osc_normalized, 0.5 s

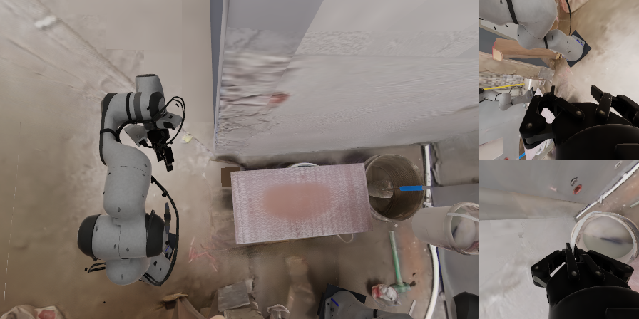R 450 -556 748, 76 -25 -60, -57 19 -80, 10. L 331 504 428, -68 -37 -63, 34 60 -72, 89. Camera 213 334 1624, 19 -7 -98, 31 -94 13

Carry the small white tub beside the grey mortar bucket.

[-0.051, -0.382, -0.041, -0.001, -0.014, -0.023, 1.00, 0.000, 0.000, 0.000, 0.000, 0.000, 0.000, -1.00]
